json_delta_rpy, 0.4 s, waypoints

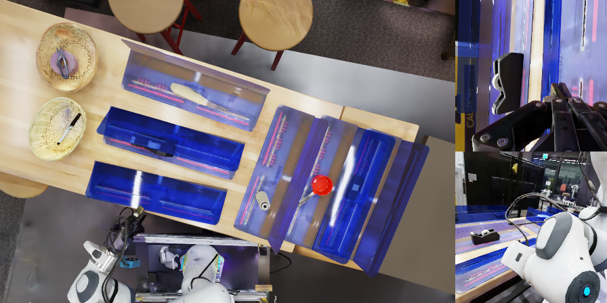R 269 202 60, 75 -51 -42, -44 10 -89, 3. Camera 650 -110 1101, -16 0 -99, 0 -100 0

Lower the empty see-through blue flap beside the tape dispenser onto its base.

{"arm": {"position": {"x": 0.7, "y": 3.9, "z": -9.8}, "rotation": {"roll": -0.7, "pitch": -6.5, "yaw": 0.5}, "grip": 0.00}}
